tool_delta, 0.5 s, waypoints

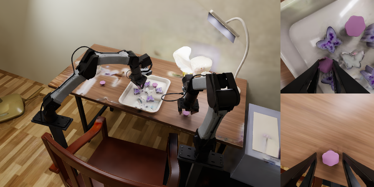R 269 849 810, -1 98 18, 100 1 -2, 61. L 14 848 1038, 19 96 20, 71 0 -70, 32. Camera 872, 1 66 75, 100 -2 0

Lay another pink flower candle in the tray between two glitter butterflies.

R500502500499499501497 L498500501500499500492
